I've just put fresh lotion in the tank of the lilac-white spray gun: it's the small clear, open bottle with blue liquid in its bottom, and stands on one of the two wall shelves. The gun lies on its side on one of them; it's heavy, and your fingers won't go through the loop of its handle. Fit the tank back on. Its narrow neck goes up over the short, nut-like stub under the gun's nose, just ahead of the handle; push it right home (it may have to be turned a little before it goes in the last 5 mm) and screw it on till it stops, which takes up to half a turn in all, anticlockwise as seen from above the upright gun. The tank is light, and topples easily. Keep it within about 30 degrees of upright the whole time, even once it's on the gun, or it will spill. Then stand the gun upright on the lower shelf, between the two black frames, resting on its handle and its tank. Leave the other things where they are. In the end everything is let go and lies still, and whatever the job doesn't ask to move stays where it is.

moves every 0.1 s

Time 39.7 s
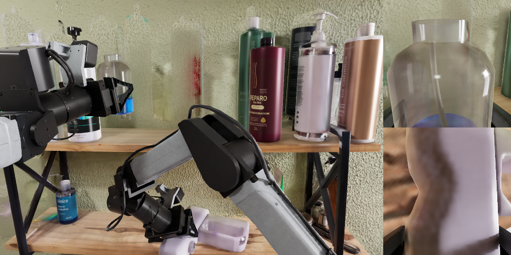C511 R492602396550575543586461468073 L459502383543481588590499456067

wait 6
R499493499
R500487497500500499490
R502474492499500496490
R503460487498500494490
R511457478500498499490 L499497497499502500490
R515455475506496505490 L499494494499504500490
R519450471510493510490 L499490491499506501490
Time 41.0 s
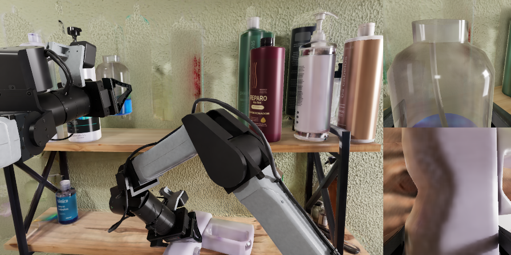C511 R495602388549580536587460471073 L458502383543482589590499456067

R522443464508493510490 L503488487500508501490
R521438468510493512490 L506488484501509500490
R518434475514495514490 L508491483500509500490
R518431480516495514490 L508496484500509500490
R519431480516495513490 L509499484500509500490
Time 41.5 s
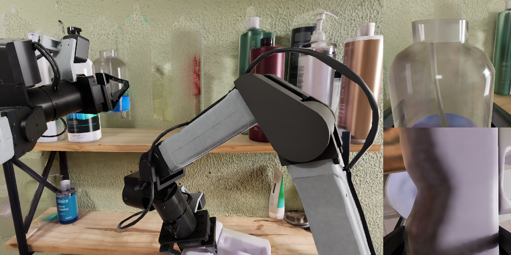C511 R502595371533589531594473478073 L458500379548482586587499451067

R519431483518495512490 L509502484499509500490
R519429488519496513490 L511508484499509500490
R520428490520496514490 L512515485498509500490
R522429491519497514490 L512520486497509499490
R523430491519497514490 L513522485497509499490
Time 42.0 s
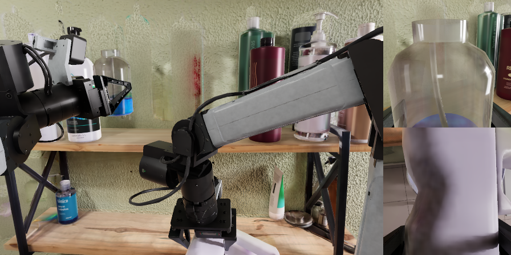C511 R506579357510594532598496483073 L462501371556480580582501443067

R521431492518497514490 L515523484497510499490
R518434495518497514490 L515522485497509500490
R517433497518497515490 L517524484497510500490
R516431499518497517490 L519527483497510500490
R515431501518497517490 L518526484497510500490
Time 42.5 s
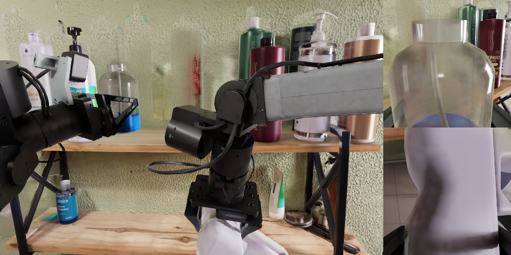C511 R511566348492594533598512487073 L467508363564479574576501435067

R513426503519497519490 L518525483498510500490
R510419505520497521490 L518527483498510500490
R507427509520498518490 L514520487498508500490
R508428510520499518490 L513518489498507500490
R511426509519500519490 L515521487497508500490
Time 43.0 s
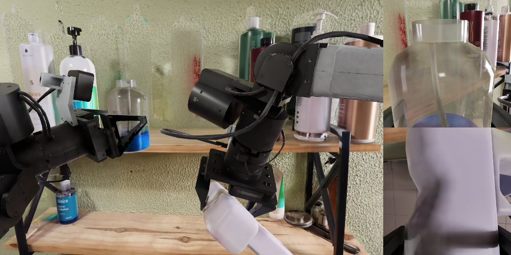C511 R512554345477591534596527492073 L473515357571479568570502428067

R512419507519500522490 L517526484497509500490
R510425507519500520490 L512521490497506500490
R510424506520499521490 L510521492497504500490
R510422504519499521490 L512524490497505500490
R510416503518499524490 L515527486498507500490
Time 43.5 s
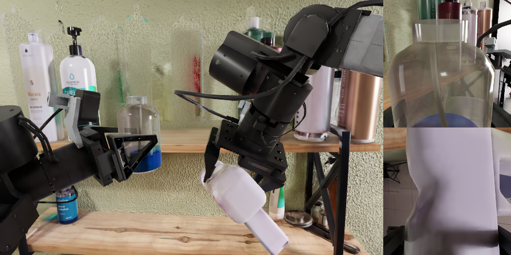C511 R513541345465587535591540493073 L479522350578479559561501421067

R509423503519499522490 L510521492498504501490
R509423501519498522490 L509520494498503501490
R507420499519497524490 L512521491498505501490
R506428500518498521490 L510519493498504501490
R503422499519497524490 L511520491498505501490
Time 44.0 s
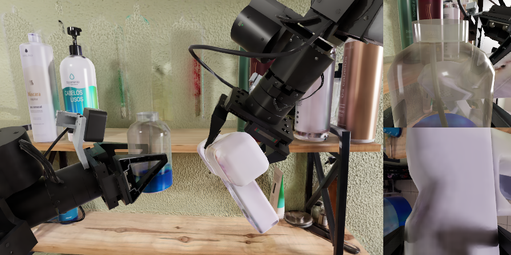C511 R513529346452579538584553495073 L484528345582479552554500416067

R502423497518496524490 L511519491499504501490
R496415498518495528490 L516521486499507502490
R496424497518495524490 L511516493499504502490
R490423495518493526490 L512516491499504502490
R493429493517494523490 L510515493499503502490
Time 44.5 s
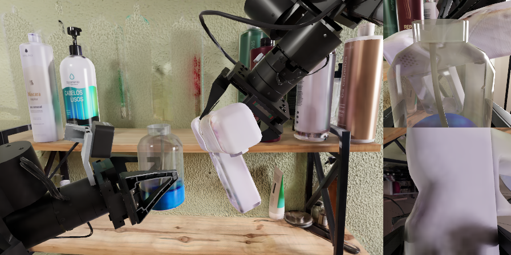C511 R510520348442571539576565495073 L489532340587479544545500411067

R485424491516492528490 L516513487499506502490
R490428490516493525490 L511510494499503502490
R484424488516492529490 L514510491499504502490
R478427481513491532490 L518508490499504503490
R473430477511490534490 L521506487499505503490
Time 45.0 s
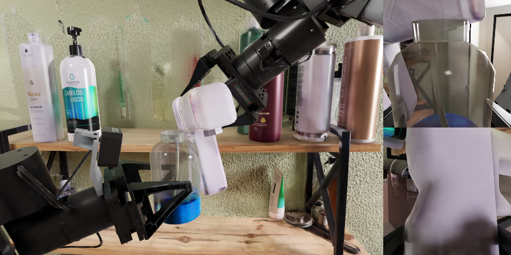C511 R500510351426556538561580501073 L496533331593479532532500405067

R480441473509490529490 L516505494499501503490
R495454471506491520490 L513497506500497502490
R506456476508495516490 L512492513501496501490
R510449481512497516490 L511492514500497501490
R509448479512495517490 L509494514498497502490
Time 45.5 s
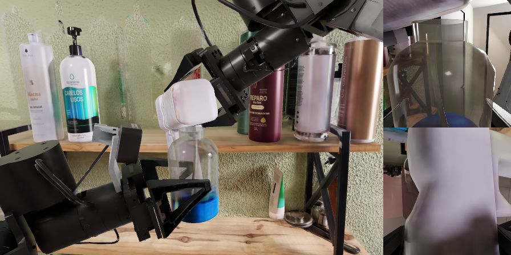C511 R495510350422552535555583499073 L501531330593478528530502404067

R508447477512494517490 L508494511497497502490
R507446476512493518490 L505491512498496501490
R509449476511493516490 L503489512498495500490
R511455476510494514490 L501490510499495499490
R512464480508496510490 L500487510499495498490
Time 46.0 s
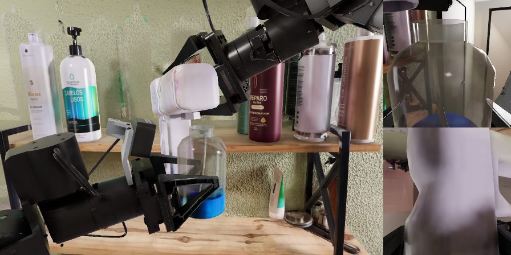C511 R494502346415542532546589506073 L504531333594482530531501405067

R510473490507499507490 L500484506500497498490
R506486502505503503490 L501483504
R501500511502505499490 L500485502
R497508514500505497490 L500490502
R497508513500504496490 L500492501
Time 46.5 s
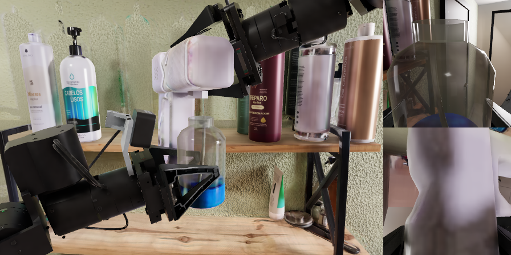C511 R497495342412534533539591511073 L504528334593481531532501405067

R496508510500503497490 L500493501
R497506507 L500493501
R499503503 L500493501
L501496501
hold
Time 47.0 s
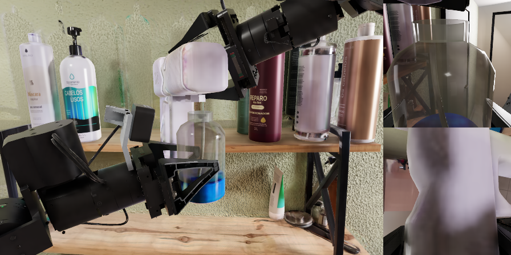C511 R496497344413536535542590510073 L504526334593480532533501405067

hold
R500502500
R500503500
R500503499
R499503499
R499503499
R500502499501499500490 L495498503
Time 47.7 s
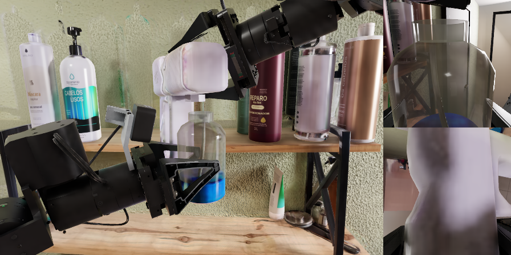C511 R496497344413536535542590511073 L504526334593481532533500405067

R500501498503499500490 L489497507498500500490
R500501497 L491493504
R502499497 L496489496500504499490
R503497497 L499488492501505499490
R503496497 L499490494501504500490
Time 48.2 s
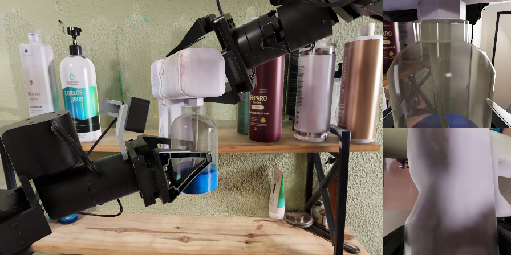C511 R495498345414536535542590512073 L502524337592482534535498406067

R504496497 L499491495
R504497497 L498491496
R503497498 L498491497
R502498499 L497489497
L496488497
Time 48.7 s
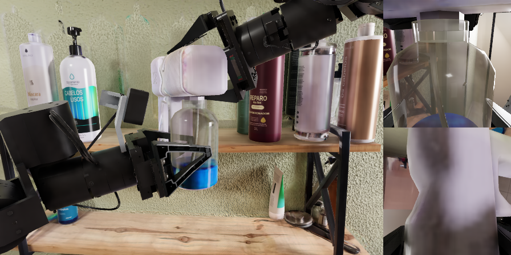C511 R496497344413535535541590513073 L502522336593484532532498405067

R501500501500501499490 L496488498502500498490
R500501502499501498490 L496485498503500497490
L496485499503499497490
L496485498503499497490
L496485498503500496490
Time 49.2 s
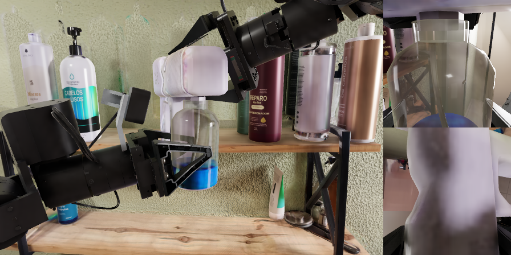C511 R496497345414535536542590513073 L502522336594486532532497405067

L495484498504500496490
R498498500 L495484497504499496490
R498498500 L495484498504499495490
R498498500 L495484499504498496490
L495487499503499496490
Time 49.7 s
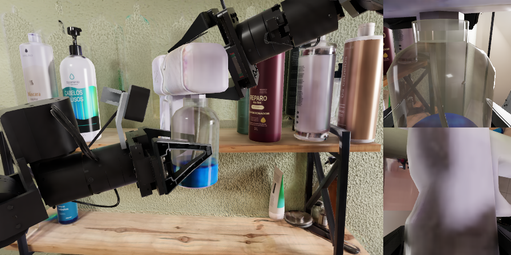C511 R496496344414535536542590513073 L502521336594485531531498405067

R499502501 L496489499503499497490
R499503502 L497492499502499498490
R499504501 L498493500
R499503501 L498493500
R499504503498503497490 L501486502502496498490
R498504505497505495490 L503478504502494497490
R498506505497507495490 L502480505502491497490
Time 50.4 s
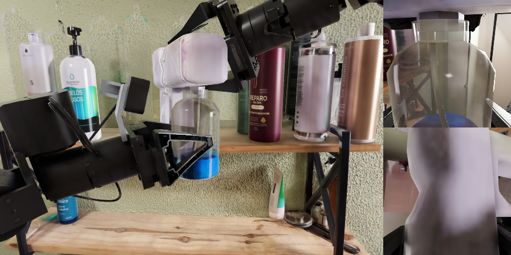C511 R496493344414534538541590514073 L502518336592482534534498406067

R498512506496509495490 L499485504502490498490
R497518506495509494490 L498491504502490499490
R497520506494509494490 L497493504502490499490
R496519505494508494490 L497494503502491499490
R495518505495508494490 L497494503501491499490
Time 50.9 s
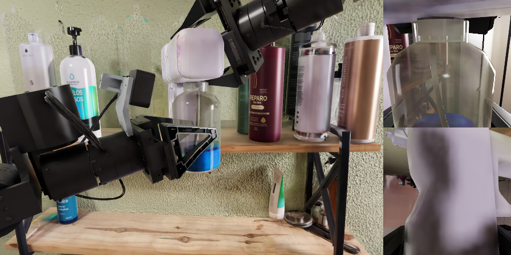C511 R497492346419534548544589510073 L502516338588481544544499410067

R495517505496508495490 L498494504500490499490
R496516505496508495490 L498494504500490500490
R496517505496508495490 L497494504501490500490
R496516506496508495490 L496493505501490499490
R497516508497512495490 L496496507500487500490
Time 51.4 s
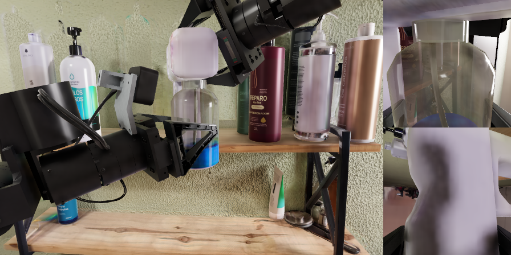C511 R498491346424534555545589507073 L502515338583481552553499415067

R498515509497516496490 L496498509500483500490
R500515511497520497490 L496500512500480500490
R501516514497522498490 L495505515500478502490
R500518516497523497490 L495509517499477503490
R499519517496523496490 L494510517499477503490
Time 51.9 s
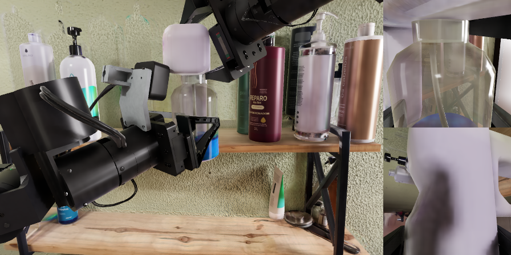C511 R499489349435530570543590501073 L501513341570479568570499428067

R499518517496523497490 L494511518498477503490
R497518516496523498490 L495515518498477504490
R497518514496521499490 L496516516498480505490
R497517513496519499490 L497516514498483506490
R496518511496516500490 L497516511498486505490
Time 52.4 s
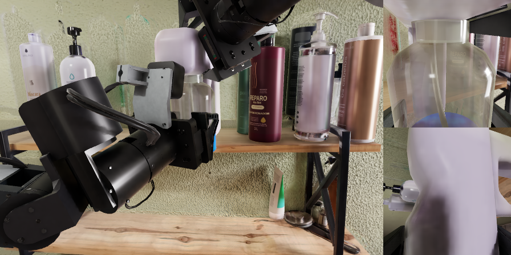C511 R501489354453531583544589492073 L500513347550478584586498449067

R497516508496514500490 L498514508498489505490
R498515506496512500490 L500513506499492506490
R497514506497512501490 L500512506499493505490
R498512506498511500490 L501510506499493505490
R499512506498512500490 L502510507499493505490
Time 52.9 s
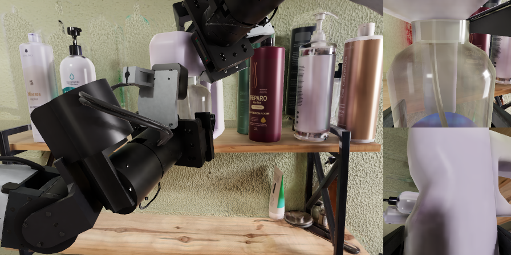C511 R500490356462532587543589486073 L499514350538479590592497460067

R499511506498512501490 L502509507499493505490
R500511507498513501490 L502509508499493506490
R500510507498513502490 L502508508500493506490
R500510507498513502490 L502509509500492506490
R500511508499513502490 L502509510500492507490
